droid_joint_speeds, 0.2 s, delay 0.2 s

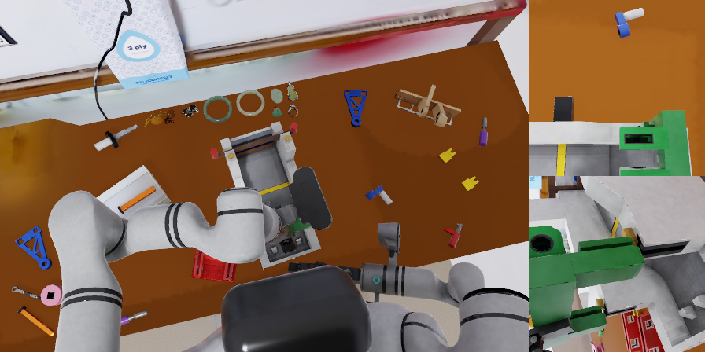R joints -36 109 -104 -89 -79 -75 159, 130 -68 75, 32 88 -35, -27 -27 -93, 29. L joints -76 -107 124 103 113 93 -196, 208 -62 154, 2 -25 -97, -99 -10 0, 18. Camera 118 7 975, 25 -6 -97, -22 -97 0

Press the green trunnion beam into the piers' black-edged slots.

[0.00, 0.00, 0.00, 0.00, 0.00, 0.00, 0.00, 0.55, 0.03, -0.01, 0.04, -0.01, 0.04, -0.04, 0.02, 1.00]
